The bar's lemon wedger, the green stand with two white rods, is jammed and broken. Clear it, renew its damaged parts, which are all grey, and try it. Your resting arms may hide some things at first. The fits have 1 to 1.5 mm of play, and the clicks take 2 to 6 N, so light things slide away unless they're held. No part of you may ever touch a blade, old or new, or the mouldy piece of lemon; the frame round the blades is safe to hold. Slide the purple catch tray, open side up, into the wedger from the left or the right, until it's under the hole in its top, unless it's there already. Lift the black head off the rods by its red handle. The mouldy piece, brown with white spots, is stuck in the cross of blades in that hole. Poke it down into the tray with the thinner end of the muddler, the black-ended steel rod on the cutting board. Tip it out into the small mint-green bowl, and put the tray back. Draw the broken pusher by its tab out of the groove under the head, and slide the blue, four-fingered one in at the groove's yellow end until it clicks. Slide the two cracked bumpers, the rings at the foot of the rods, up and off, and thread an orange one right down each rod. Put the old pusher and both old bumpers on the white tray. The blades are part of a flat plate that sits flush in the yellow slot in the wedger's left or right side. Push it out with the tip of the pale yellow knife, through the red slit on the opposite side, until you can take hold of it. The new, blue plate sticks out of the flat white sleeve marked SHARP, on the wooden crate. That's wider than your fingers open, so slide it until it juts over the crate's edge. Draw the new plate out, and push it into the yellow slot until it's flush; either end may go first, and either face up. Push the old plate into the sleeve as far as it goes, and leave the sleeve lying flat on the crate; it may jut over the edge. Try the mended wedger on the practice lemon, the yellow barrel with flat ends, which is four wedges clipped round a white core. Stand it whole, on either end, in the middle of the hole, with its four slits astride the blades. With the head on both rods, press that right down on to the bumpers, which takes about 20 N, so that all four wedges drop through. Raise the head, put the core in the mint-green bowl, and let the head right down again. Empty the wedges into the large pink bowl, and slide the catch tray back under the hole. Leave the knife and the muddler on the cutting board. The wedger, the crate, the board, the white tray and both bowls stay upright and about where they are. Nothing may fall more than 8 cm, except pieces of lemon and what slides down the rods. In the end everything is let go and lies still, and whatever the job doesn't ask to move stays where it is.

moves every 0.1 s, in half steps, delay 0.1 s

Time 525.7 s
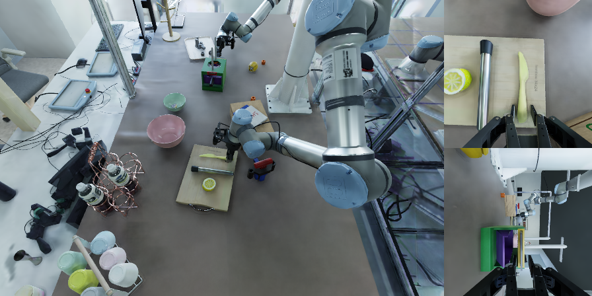C553 R490717606486500401500400500029 L506743413484599503514499599040

R495502446
R495502446
R496500450500504500500
R496500456
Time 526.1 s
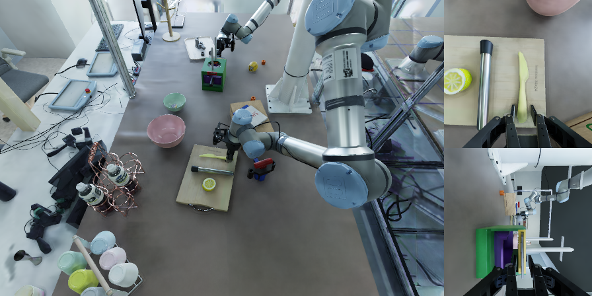C553 R490717600484500401500400500029 L506743413484599503514499599040

R497500469
R499500479
R500498489499500501470
R500498494499500501470
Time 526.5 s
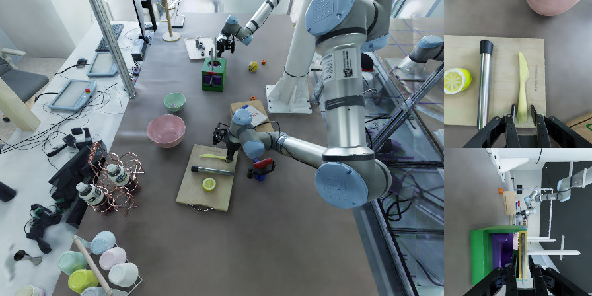C553 R489718596483500401499400500029 L506743413484599503514499599040

R500498497499500501470
hold
R501500501500500500477
R500502503500500500493
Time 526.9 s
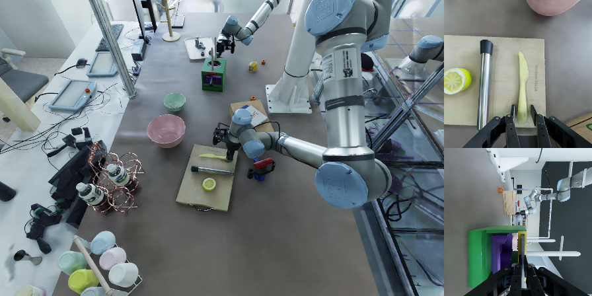C553 R489717595483500401500400500006 L506743413484599503514499599040

R500502503501500499494
R500502503501500499494
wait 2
R501500510 L501488499
R503500517 L504476499
R504500530 L508444500
R507500538 L511414500499502499500
